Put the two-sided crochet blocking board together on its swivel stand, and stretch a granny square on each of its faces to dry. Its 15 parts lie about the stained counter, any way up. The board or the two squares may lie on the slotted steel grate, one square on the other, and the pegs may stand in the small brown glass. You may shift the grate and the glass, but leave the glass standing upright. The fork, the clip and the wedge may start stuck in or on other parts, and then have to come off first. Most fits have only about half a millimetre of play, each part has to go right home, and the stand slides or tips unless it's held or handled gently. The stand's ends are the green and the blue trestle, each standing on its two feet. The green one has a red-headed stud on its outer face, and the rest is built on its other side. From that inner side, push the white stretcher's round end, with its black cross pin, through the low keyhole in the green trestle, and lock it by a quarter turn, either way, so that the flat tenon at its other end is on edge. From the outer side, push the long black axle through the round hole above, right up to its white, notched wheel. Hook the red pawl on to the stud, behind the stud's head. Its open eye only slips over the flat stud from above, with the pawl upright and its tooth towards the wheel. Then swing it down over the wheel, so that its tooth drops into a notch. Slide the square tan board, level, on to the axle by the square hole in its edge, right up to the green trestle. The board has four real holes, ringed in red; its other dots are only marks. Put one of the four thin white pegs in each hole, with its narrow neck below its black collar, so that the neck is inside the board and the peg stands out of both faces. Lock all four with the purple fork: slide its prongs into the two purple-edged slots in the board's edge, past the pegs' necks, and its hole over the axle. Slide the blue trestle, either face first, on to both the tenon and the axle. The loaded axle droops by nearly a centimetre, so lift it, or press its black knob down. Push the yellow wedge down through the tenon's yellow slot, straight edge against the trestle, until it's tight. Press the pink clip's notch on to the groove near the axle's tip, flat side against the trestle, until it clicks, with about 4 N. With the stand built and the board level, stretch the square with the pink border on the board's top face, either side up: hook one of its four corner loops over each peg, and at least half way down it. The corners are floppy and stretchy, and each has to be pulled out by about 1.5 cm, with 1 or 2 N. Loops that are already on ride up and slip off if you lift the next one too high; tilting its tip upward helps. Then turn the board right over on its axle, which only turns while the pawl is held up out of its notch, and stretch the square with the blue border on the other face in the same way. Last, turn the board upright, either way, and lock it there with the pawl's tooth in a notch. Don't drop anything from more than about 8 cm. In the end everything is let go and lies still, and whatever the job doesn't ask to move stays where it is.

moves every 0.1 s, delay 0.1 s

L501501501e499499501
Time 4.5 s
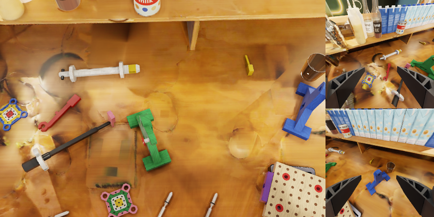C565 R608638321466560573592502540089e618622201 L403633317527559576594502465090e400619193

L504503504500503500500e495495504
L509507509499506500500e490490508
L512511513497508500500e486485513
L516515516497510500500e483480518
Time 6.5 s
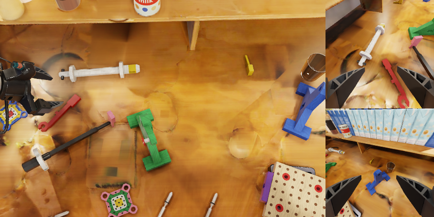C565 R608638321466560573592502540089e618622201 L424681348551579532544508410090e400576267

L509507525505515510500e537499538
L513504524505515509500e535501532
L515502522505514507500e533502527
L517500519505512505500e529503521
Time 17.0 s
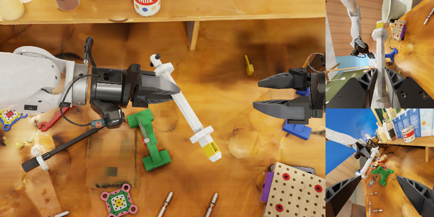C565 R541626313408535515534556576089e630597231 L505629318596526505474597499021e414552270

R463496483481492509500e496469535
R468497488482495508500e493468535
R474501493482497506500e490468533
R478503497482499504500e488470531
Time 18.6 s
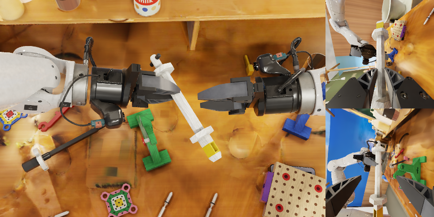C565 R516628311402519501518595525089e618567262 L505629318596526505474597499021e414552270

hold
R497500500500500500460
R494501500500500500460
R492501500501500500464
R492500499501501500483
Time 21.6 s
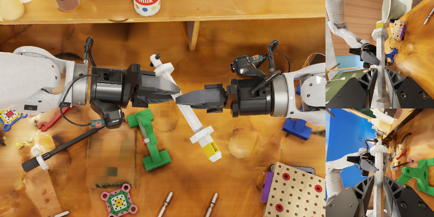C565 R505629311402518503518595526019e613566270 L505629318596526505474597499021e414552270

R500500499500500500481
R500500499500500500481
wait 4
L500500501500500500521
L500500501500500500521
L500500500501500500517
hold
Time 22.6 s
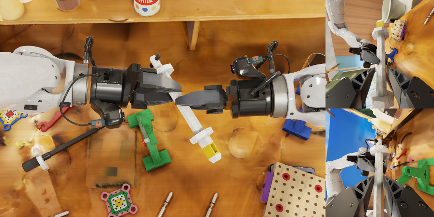C565 R505629311402518503518595526020e613566269 L505629318596526505474597500039e414552270

hold
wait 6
R503500500 L494499500
R507500501501499499490 L488497500
R509499501 L485496501
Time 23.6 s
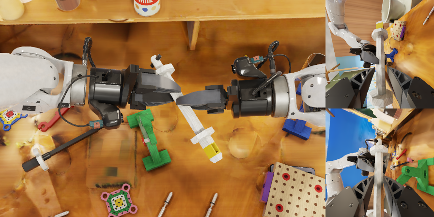C565 R506629311402518503518595526020e613566269 L504628317596526504474597500040e413552269

R508499501 L485496502
R506500501 L488497502
R506503502504499498490 L488496501
R507505503507498496490 L487496501
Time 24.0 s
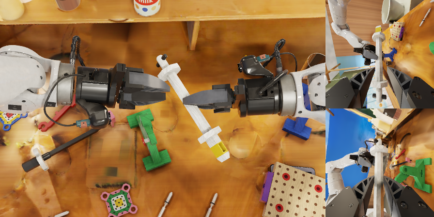C565 R509629311402520502519594528020e615566267 L499627317596526504474597500040e410552266

R508505505508498495490 L485496502
R508506505508499496490 L485496502
R508508505509498495490 L491497502
R509510505510497494490 L497498502
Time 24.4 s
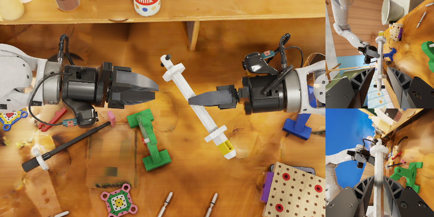C565 R512632312403526502524589539020e615565266 L494626317596526504474597500040e408552263

R510509506511497493490
R510509506511497493490
R509509506511497494490
R509509506511497494490
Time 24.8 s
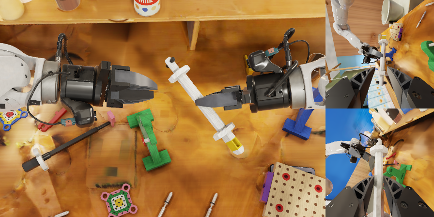C565 R516636314406534502530579554020e615564265 L493625317596526505474597500040e408552263

R510510506511498493490
R510510506511498493490
R509509504510497494490
R509509504510497494490
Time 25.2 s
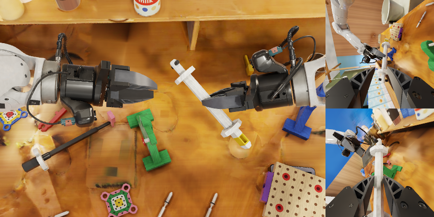C565 R521640317410543504535566567020e615562264 L493625317596526505474597500040e408552263

R510510506511497493490
R509509506511497493490
R509509505511497494490
R509509504511497494490
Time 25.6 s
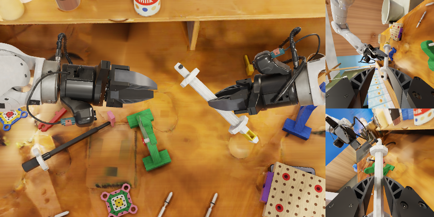C565 R525644319414550508537551578020e615561264 L493625317596526505474597500040e408552263

R509510504510497494490
R509509505510497494490
R509510505511497493490
R508509504511497493490
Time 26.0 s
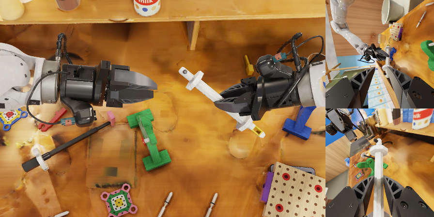C565 R529648321419557513537535586020e615560263 L493625317596526505474597500040e408552263

R508509503510496494490
R509510504510496494490
R509510505511497494490
R509509504511497494490
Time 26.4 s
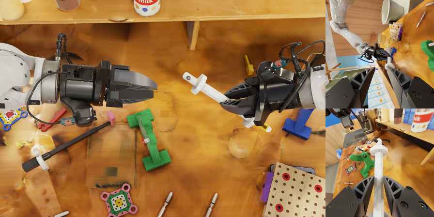C565 R533652323423562518535517592020e615559262 L493625317596526505474597500040e408552263

R509509503511497494490
R509509504510497494490
R508509504510497494490
R508510504511497493490
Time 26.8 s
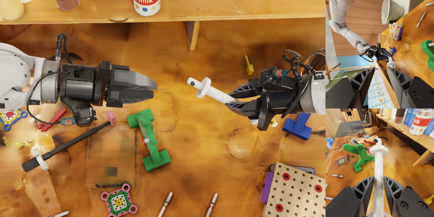C565 R537656326428565525532499595020e615559261 L493625317596526505474597500040e408552263

R508510503510497494490
R508509503510497494490
R509510504511497494490
R508509503510497494490
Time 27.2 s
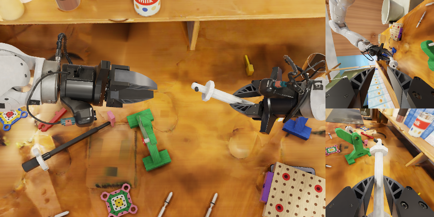C565 R541660328434567533527480594020e614558261 L493625317596526505474597500040e408551263

R509510503510497494490
R509510503510496494490
R509511503510497494490
R508511503510497494490
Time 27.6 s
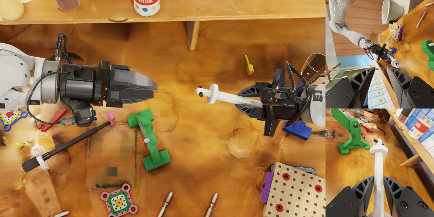C565 R546663330438567541520463591020e614558262 L493625317596526505474597500040e408551263

R507510501508497494490
R507509501507498495490
R505507501507498496490
R505508501506498496490
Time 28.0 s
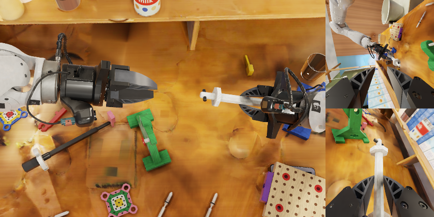C565 R549667332442567547513450586020e614559263 L493625317596526505474597500040e408551263

R504507501505498497490
R504506501505498497490
R505505502505499497490
R505505502504499497490
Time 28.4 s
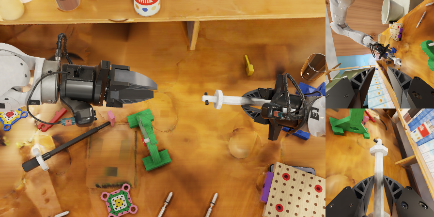C565 R551669333444566551507443582020e614561264 L493625317596526505474597500040e408551263

R503505501504499498490
R503504501503499499490
R503504500502499499490
R503503501503500498490
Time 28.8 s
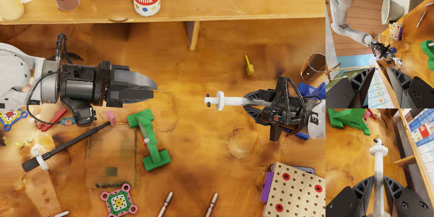C565 R552670333445564553504438579020e614562264 L493625317596526505474597500040e408551263

R503504501504500498490
R502504500503499498490
R502505500503499498490
R503504501504499498490
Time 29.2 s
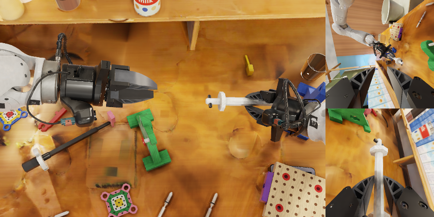C565 R554672334447563556502434575020e615563265 L493625317596526505474597500040e408551263

R503504501503499498490
R503503501503499498490
R503503502504499498490
R502503501
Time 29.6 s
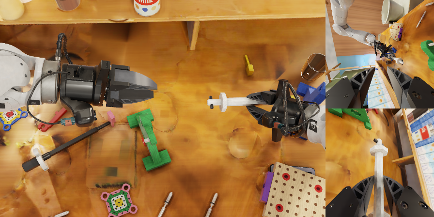C565 R555673335448562559498430572020e615564266 L493625317596526505474597500040e408551263

R501502500
hold
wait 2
L499501501499499500500e499501500
L498502504498497499500e498502499
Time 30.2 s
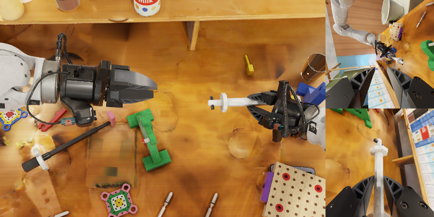C565 R555673335448562559498430571020e615564266 L493626317596526505474597500040e408552263

L497505509497493499500e497503499
L495509513495490499500e496505499
L494511515492488499500e494506499
L491514517490486499500e493508498
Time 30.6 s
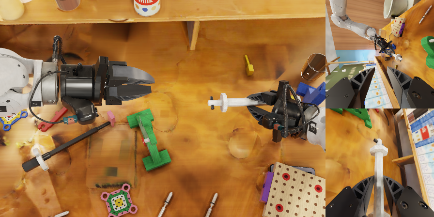C565 R555673335448562559498430571020e615564266 L491628322596526514475596491040e407553263

L489517518489485499500e492509498
L486522517487483499500e492510498
L484526515484482499500e491511497
L482529511481482499500e490512496
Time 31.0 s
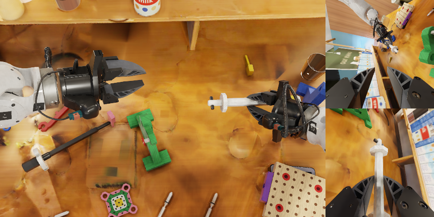C565 R555673335448562559498430571020e615564266 L486635330590530532480593469040e404556262

L481532507480482498500e490512496
L481534501478482497500e491512496
L482537495476483496500e491513495
L484536489475484495500e491513495
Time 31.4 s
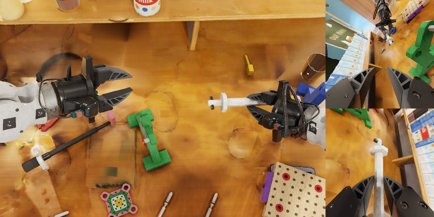C565 R555673335448562559498430571020e615564266 L478648333581539544494579439040e400561260

L487535484474485494500e491512494
L491532479474487493500e491512494
L495528476475489493500e492512494
L498524474475490492500e493511494
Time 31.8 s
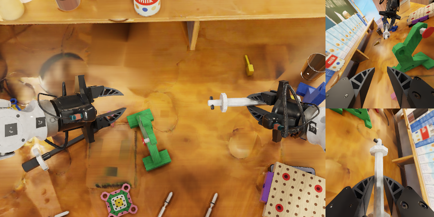C565 R555673335448562559498430571020e615564266 L473662327575549543515551415040e397565258

L501519474477490491500e493510494
L503515475479492491500e494509494
L505511476482494491500e495508495
L505507480485494492500e496507496
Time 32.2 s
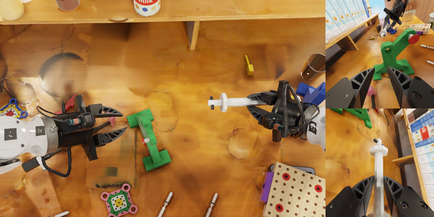C565 R555673335448562559498430571020e615564266 L473669317577553536531520407040e395569256

L505505483487495493500e496506496
L505502488491497495500e497505497
L503501493495498497500e498503498
L502500496e499502499
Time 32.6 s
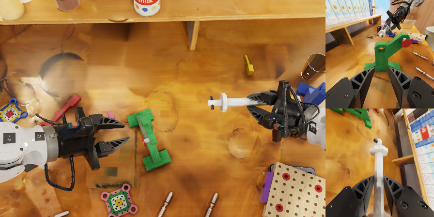C565 R555673335448562559498430571020e615564266 L475670312579552533537502407040e393571255

L501501498
L502501498
L501500499
hold
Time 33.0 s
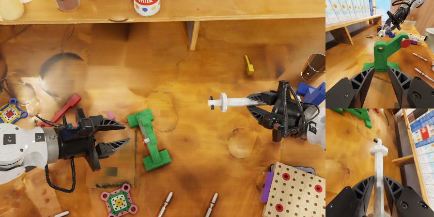C565 R555673335448562559498430571020e615564266 L475670311579552533538501407040e393571254

hold
L510502504500500500524
L518503507499500500524
L514504503499501500513
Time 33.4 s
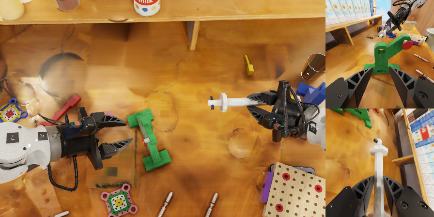C565 R555673335448562559498430571020e615564266 L477670313579551533538501408056e394571256

L511505503
L511506505
L512505504
L507504502
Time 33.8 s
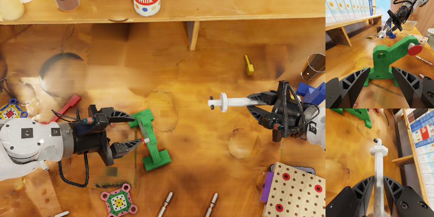C565 R555673335448562559498430571020e615564266 L482672315579552532538500407063e396572261

L505504502
L505504502
L505504501
L505503502
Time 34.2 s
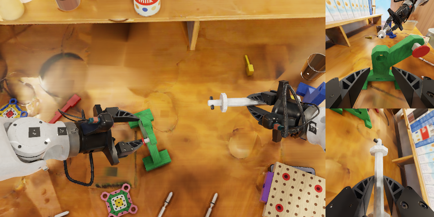C565 R555673335448562559498430571020e615564266 L484673315579552532537500407063e398573264

L505503502
L505503502
L504503501
L502502501
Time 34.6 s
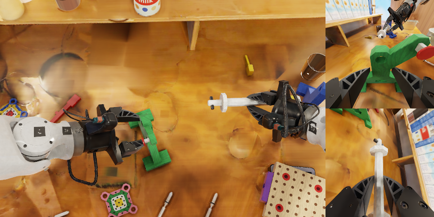C565 R555673335448562559498430571020e615564266 L486674316579552532537500407063e399574266

hold
hold
hold
L500500501500500500460
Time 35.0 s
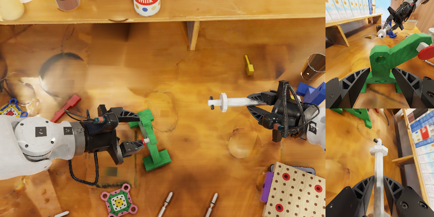C565 R555673335448562559498430571020e615564266 L486675316579552532537500407063e399574267

L500500501500500500460
L500500500500500500460
L500500500500500500460
L500500500500500500460
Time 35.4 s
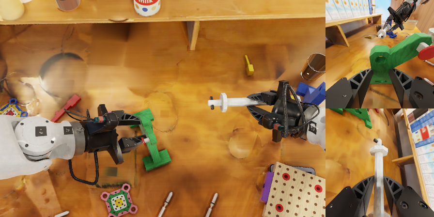C565 R555673335448562559498430571020e615564266 L486675316579552532537500407043e399574267

L500500500500500500460
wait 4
L500486500
L500472500
L503454502
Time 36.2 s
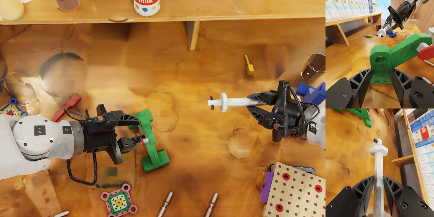C565 R555673335448562559498430571020e615564266 L486673315579553531537499407043e399572264

L503446505
L503441505
L503440505503500498490
L503459504503500498490
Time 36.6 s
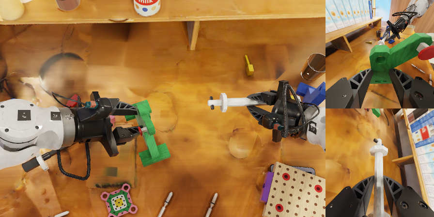C565 R555673335448562559498430571020e615564266 L486655315579554531537498407043e395564254

L502481504
L501496501
L502497500
L502497500
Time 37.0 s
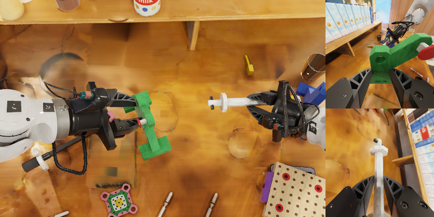C565 R555673335448562559498430571020e615564266 L486648316579552532538500407043e394562249

L502497500
L502497500
L502497500
L502498500
L500498501e500499499
L494498504500498500490e499500496
L487498508501496500490e497501492
L480497512502494500490e495502488
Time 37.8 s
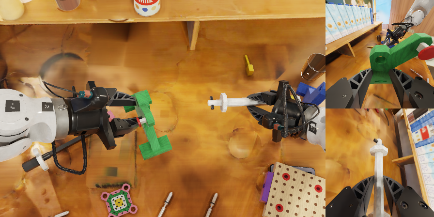C565 R555673335448562559498430571020e615564266 L485647317579551533539500408043e394562248

L474496515502493499490e494504485
L469494518503491498490e492506481
L466494519503490498490e491508479
L464493518503490497490e491511477
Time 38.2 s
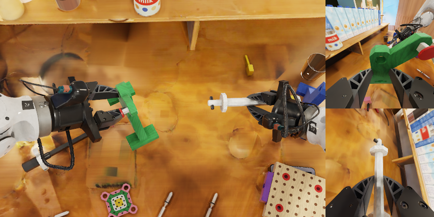C565 R555673335448562559498430571020e615564266 L475646322576549542548501412043e391564242

L463493517503489496490e491514476
L463494516503489494490e491517476
L467495514503490493490e491521477
L470498513502490492490e492526479
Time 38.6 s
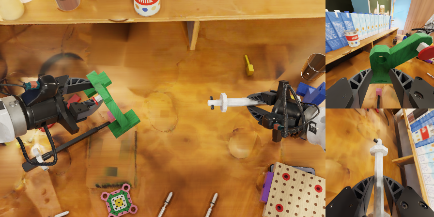C565 R555673335448562559498430571020e615564266 L461644328572543554560499420043e388570233

L477500511502491491490e493529482
L484502510502493490490e494532487
L493504509502495489490e496534492
L502505510502497489490e497536498
